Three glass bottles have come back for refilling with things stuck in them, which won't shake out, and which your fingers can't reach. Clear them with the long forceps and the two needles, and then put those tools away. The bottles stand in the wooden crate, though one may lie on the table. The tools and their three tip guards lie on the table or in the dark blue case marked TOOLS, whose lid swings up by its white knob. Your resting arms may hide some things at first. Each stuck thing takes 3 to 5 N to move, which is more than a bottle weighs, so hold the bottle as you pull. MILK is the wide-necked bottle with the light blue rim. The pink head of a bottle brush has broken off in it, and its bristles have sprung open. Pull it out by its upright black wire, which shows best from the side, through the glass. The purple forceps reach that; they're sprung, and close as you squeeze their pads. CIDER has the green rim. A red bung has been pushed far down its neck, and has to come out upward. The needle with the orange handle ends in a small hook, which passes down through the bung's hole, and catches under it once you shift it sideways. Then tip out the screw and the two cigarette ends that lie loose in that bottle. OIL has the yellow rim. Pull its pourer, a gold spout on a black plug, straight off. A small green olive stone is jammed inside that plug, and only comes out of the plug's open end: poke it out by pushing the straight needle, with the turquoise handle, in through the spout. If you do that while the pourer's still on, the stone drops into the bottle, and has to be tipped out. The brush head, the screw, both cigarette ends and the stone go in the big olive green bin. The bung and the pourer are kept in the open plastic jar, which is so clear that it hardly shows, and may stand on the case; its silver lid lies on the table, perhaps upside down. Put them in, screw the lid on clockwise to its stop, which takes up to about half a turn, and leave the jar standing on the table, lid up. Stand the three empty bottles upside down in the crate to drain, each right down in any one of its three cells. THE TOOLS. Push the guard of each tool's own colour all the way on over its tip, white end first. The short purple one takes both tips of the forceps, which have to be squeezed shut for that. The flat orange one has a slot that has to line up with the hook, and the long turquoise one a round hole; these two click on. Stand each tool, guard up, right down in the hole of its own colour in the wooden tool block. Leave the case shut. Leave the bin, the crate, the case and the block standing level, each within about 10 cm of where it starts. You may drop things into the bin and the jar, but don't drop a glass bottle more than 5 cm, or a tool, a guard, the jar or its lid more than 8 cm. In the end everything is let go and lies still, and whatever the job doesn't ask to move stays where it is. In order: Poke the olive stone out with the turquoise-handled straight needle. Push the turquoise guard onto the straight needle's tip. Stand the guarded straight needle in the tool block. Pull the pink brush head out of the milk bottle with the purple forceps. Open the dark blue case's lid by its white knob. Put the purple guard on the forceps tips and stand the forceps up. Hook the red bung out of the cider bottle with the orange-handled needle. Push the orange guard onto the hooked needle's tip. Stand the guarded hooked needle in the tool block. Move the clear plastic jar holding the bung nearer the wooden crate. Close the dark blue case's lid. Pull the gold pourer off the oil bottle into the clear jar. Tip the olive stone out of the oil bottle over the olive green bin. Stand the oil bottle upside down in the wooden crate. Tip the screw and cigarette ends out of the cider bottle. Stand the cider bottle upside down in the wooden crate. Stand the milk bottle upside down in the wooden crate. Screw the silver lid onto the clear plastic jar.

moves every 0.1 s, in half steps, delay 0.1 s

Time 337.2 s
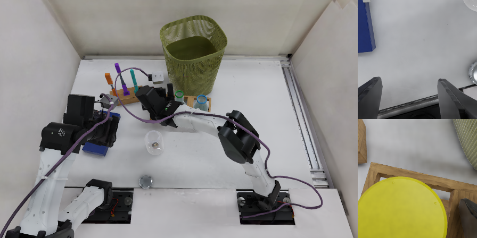C560 R475703394489543589599499513081 L438683337517582555595500470044

R494496506503500507500
R495498504
hold
hold
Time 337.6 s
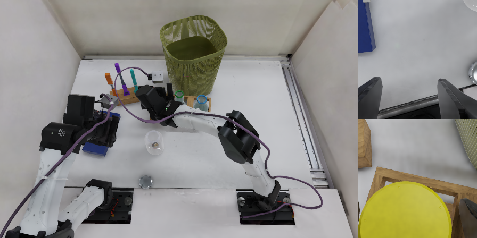C560 R474702395487541590599502513081 L438683337517582555595500470044

R503506499
R503506499
R503504499
hold
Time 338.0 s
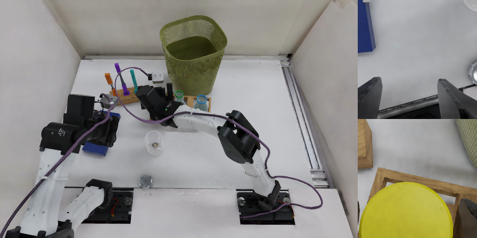C560 R474702395487541590599502513081 L438683337517582555595500470044

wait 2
R504500498498502499500 L506498509505500496517
R505496496 L512496518511498490517
R507486493498502496500 L521494526519498486513
R509476489497502493500 L528494530524498482500
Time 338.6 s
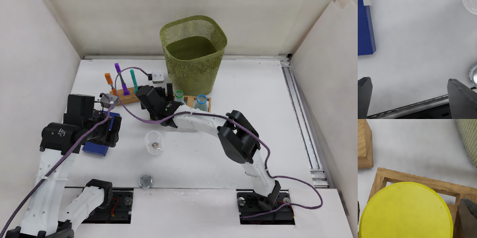C560 R474703395487542590599502513081 L438683339518580557596500471060

R511456483497502493500 L535492535528500480500
R509430479 L542488539530500476500
R510402473499502497500 L548488543530502476500
R511378472 L550486547531504475500
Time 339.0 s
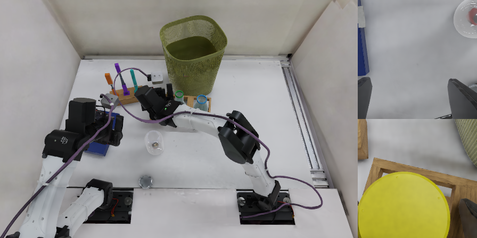C560 R474702392489546588599498514081 L442684342523571566595497470060

R512382477 L540484538525502480500
R533382471501500503500 L540482541525502480500
R552392464498498499500 L548480543526504481500
R550414471 L540484538521504485500
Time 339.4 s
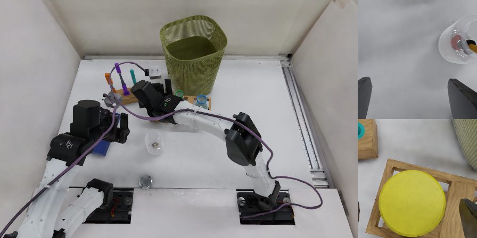C560 R476688388487546588599498515081 L450684347532561572594492466060

R561424465492496497500 L540486541522502488500
R571442460488494497500 L541482543525500488500
R571462460484494495500 L539486542524500489500
R582470455483492494500 L542488542521500490500
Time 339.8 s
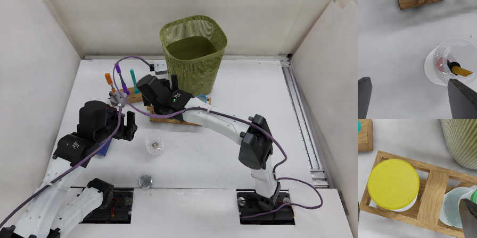C560 R482681383485550585598498519081 L456684351536554576592491462060

R588470457482494495500 L540484545521500490500
R592480457482494495500 L543484544523500491500
R596480455482494495500 L544486543523500491500
R595482452482492495500 L544486543523500491500
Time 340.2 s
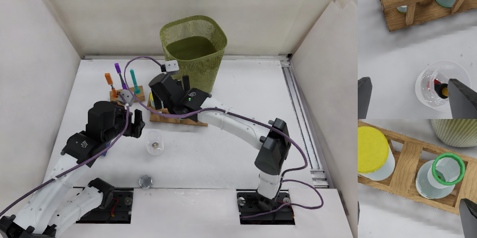C560 R493678377483556581598498522081 L462684355540548578591491459060

R598488449480490494500 L545484544524500489500
R574490463484492495500 L531484537518498490500
R576494464486492496500 L531486532517498492500
R578496465487492494500 L534486532517498492500
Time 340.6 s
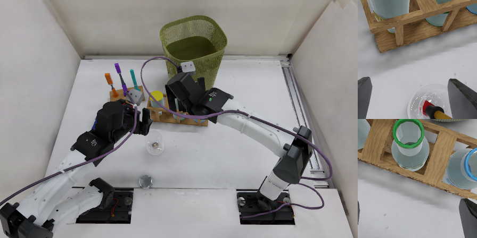C560 R504676371480562576597501525081 L467684359542542581590492457060

R592502457484492492500 L541492532517500492500
R579494466487494494500 L532498528513500494500
R578490465491494496500 L531496530514500493500
R578498460489492495500 L533492531516500494500
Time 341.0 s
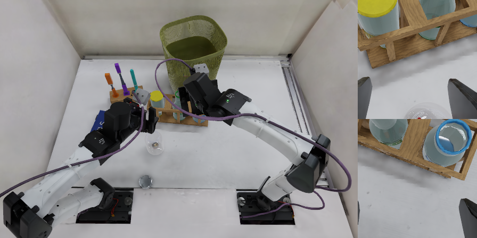C560 R515676366479566572596502526081 L473685362544538582589493455060

R592506455485492493500 L540496531518500495500
R578502465488494492500 L534496525515500495500
R577500462490494493500 L531496525515500495500
R577504459490492493500 L531494530518498495500
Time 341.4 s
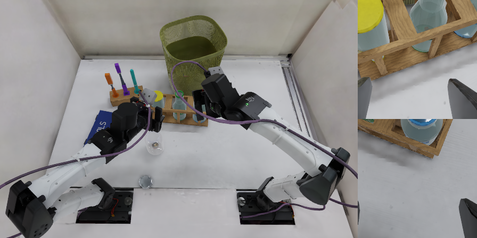C560 R527675361478569569596503528081 L478687365546534582588494453060

R590512453485492493500 L536496533518500495500
R574506463488494492500 L530500527516500498500
R572506459490492493500 L529494529517500496500
R570512455488490492500 L530488531519498496500
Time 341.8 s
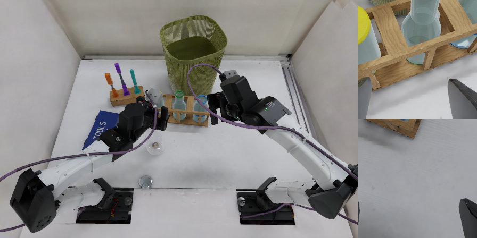C560 R538675357479572566596503527081 L483689368547530583588495452060

R584522447484490492500 L535490535520498494500
R569514459488492492500 L526494526517498496500
R565512454488492492500 L525494528518498495500
R563516450487490491500 L526492534520498494500
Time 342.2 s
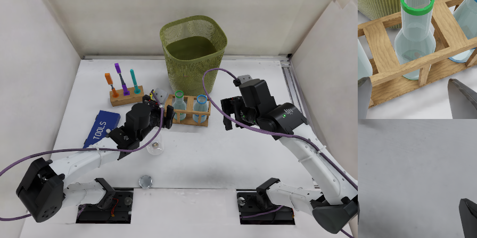C560 R549677351480575563596503528081 L488690372547526584588496452060

R572522449484492492500 L529494536520498494500
R576520449487494491500 L529500536519500496500
R563516450488492492500 L523496531518498495500
R548516455488490492500 L519490529519498493500
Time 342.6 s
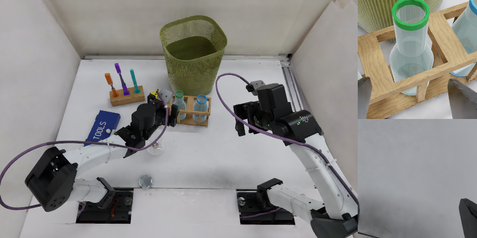C560 R560678345482577561596502527081 L492693376548521585587498452060

R538516460489490495500 L514488526518498495500
R527514470489490495500 L510488518515498495500
R520514473491490496500 L506490516512498496500
R515510477493492496500 L505492515511498498500
